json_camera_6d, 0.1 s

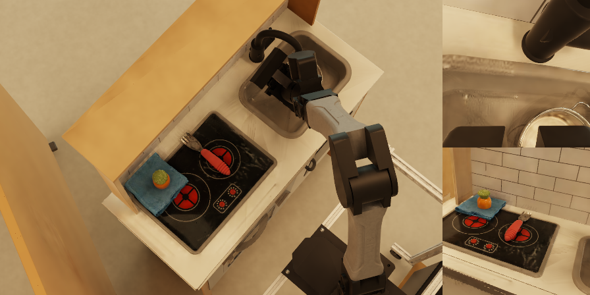R 163 -129 1553, -31 -27 91, 60 -80 -4, 3. Camera 1481, 0 -29 -96
{"arm": {"position": [0.163, -0.129, 1.553], "rotation": [-0.737, -0.539, -0.409, 0.603, -0.797, -0.038], "gripper": 0.003}}

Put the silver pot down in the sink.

{"arm": {"position": [0.168, -0.135, 1.558], "rotation": [-0.732, -0.534, -0.423, 0.608, -0.793, -0.050], "gripper": 0.000}}
